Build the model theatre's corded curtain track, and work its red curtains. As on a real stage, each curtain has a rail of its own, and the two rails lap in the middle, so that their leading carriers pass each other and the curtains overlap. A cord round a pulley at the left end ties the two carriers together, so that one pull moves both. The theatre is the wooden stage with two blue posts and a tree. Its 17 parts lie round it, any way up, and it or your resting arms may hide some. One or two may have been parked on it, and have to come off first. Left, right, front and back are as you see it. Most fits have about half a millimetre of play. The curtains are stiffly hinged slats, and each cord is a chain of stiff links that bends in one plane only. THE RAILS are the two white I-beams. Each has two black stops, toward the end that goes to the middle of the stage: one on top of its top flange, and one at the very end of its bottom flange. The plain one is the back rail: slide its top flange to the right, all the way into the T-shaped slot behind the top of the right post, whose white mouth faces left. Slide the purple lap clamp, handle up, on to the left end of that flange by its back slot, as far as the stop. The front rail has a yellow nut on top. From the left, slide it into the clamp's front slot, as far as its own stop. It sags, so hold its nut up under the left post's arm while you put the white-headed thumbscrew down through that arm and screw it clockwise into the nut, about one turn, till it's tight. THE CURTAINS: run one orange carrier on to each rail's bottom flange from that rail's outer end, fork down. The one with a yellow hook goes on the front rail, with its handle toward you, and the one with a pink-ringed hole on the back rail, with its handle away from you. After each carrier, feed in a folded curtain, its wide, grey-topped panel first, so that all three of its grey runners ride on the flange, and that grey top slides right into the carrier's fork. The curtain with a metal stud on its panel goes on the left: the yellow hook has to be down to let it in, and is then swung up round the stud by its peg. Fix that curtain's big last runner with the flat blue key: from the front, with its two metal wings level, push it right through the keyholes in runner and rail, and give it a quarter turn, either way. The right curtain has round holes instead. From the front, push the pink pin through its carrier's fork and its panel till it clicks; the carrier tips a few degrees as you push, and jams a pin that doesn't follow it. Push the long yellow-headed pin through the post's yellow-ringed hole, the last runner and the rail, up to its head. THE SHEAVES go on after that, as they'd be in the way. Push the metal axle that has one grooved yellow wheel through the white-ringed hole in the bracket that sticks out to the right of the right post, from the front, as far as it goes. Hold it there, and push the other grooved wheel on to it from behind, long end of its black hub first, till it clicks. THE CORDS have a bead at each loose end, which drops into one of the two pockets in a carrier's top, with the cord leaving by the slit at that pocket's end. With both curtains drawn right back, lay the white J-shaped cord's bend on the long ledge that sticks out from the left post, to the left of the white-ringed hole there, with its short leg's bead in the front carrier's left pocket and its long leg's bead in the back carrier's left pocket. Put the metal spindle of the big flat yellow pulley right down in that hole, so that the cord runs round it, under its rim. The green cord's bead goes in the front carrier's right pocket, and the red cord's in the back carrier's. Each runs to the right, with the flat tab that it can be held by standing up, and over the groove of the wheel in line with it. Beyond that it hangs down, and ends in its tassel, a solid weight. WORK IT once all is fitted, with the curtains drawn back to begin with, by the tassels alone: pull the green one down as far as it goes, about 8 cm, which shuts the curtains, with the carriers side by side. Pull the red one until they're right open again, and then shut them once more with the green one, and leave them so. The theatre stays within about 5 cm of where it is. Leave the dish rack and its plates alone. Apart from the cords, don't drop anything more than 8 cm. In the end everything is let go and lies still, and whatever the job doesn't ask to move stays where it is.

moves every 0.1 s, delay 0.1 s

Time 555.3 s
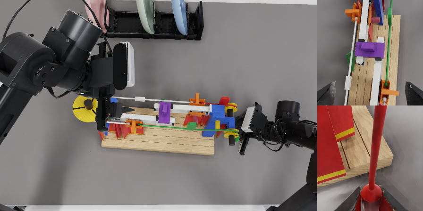C565 R559708332424556532539500592016 L491633315558580514502515401059

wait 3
R501500500500500500519
R501500500500500500519
R499498500502498501515
R495493501504497503500
R495493501504497503500
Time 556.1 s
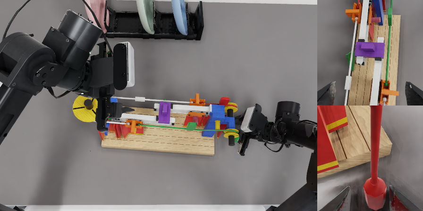C565 R561711332426560532541502591034 L491633315558580514502515401059

R496493501503498503500
R496494501503498503500
R501489499503498503500
R507486497503498503500
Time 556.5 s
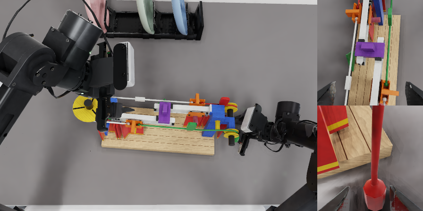C565 R560710332426559532541502591034 L491633315558580514502515401059

R511485495
R511485494
R514480492500500500500
R517474491500501499500
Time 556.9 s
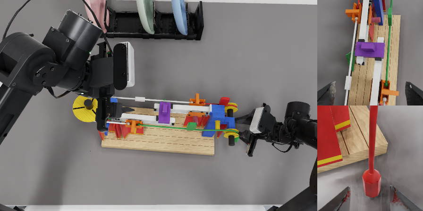C565 R565705330425558533540500592034 L491633315558580514502515401059

R519465488500503496500
R519461486499504494500
R516459483498504493500
R513460478497503494500
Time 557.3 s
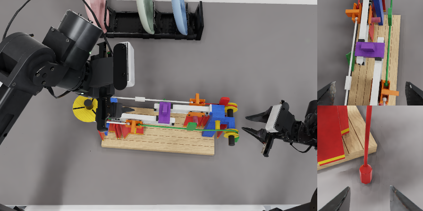C565 R573692327431562537544496590034 L491633315558580514502515401059

R504464471497502496500
R497468467497502497500
R490482473497500501500
R488494482498498503500
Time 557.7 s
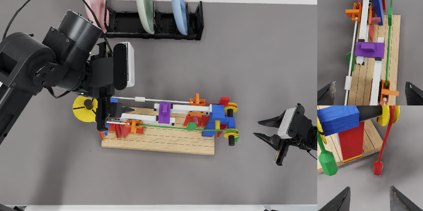C565 R574679318436567538547495588034 L491633315558580514502515401059

R489501488498498504500
R489500490499498504500
R490498493500498504500
R491498494500499504500
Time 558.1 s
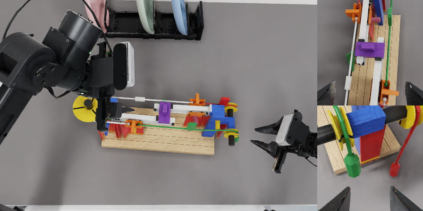C565 R571680313434566535545498589034 L491633315558580514502515401059

R491498494500499504500
R491498494500499504500
R491498494500499504500
R494498496500499503500
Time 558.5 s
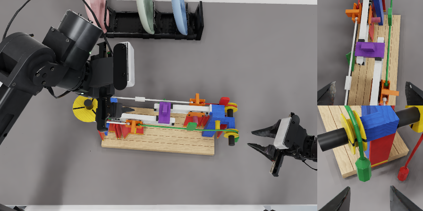C565 R569680311431565533544500590034 L491633315558580514502515401059

R496497498
R497497499
R497497499
R497497499
